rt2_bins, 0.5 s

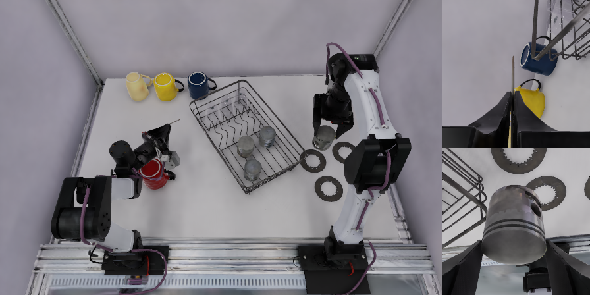R 336 -292 198, 2 0 -100, -18 -98 -1, 59. L 376 207 178, 69 -72 0, -27 -26 -93, 2. Camera -156 7 954, 51 3 -86, 0 -100 -3

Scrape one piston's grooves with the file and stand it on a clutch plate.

0 127 128 119 128 130 99 201 128 128 127 128 129 128 255
